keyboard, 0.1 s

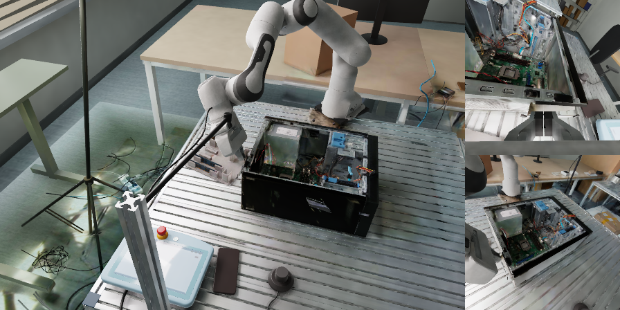R 32 812 944, 42 80 -43, -27 -35 -90, 1. Camera 988, 0 65 76, 100 0 0

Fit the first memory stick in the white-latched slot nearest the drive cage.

> a5 r4 w6 i1 e1 j1 z2
